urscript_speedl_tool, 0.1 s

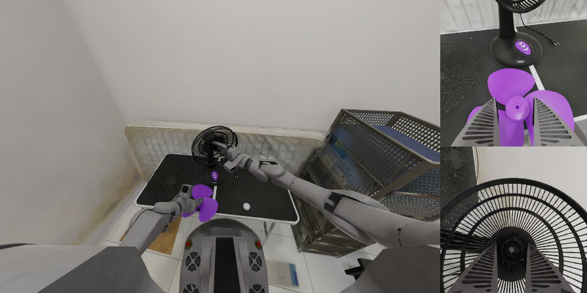R -32 500 630, -75 3 66, -14 -98 -12, 55. L -144 723 403, 19 76 62, 96 0 -29, 69. Base. Camera 811, 0 62 78, 100 0 0

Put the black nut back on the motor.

speedl(in_tool([-0.009, -0.002, 0.013, 0.00, 0.00, 0.00]), a=5) # right
rq_move(150) # right
speedl(in_tool([0.000, 0.000, 0.000, 0.00, 0.00, 0.00]), a=5) # left
rq_move(107) # left
set_base([0.000, 0.000, 0.00])
